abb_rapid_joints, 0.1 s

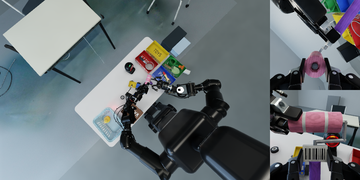R joints 9 -37 35 109 38 7 25, 401 -142 204, 88 44 -19, 46 -89 8, 46. L joints -61 12 -3 -60 58 -13 -38, 407 -98 257, 15 -98 -9, 53 16 -83, 37. Camera 385 66 1047, 7 -7 -100, -71 -71 0
T_ROB_R: MoveAbsJ [8.7,-36.6,35.1,108.6,37.8,6.5,25.4], vmax, fine, tool0;
T_ROB_R: g_MoveTo 46.1;
T_ROB_L: MoveAbsJ [-61.5,11.6,-2.9,-59.8,58.4,-12.6,-37.9], vmax, fine, tool0;
T_ROB_L: g_MoveTo 36.9;

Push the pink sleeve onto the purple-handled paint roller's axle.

T_ROB_R: MoveAbsJ [8.7,-36.6,35.0,108.7,37.6,6.7,24.8], vmax, fine, tool0;
T_ROB_R: g_MoveTo 0.0;
T_ROB_L: MoveAbsJ [-61.5,11.3,-2.9,-59.7,58.4,-12.5,-37.7], vmax, fine, tool0;
T_ROB_L: g_MoveTo 58.1;
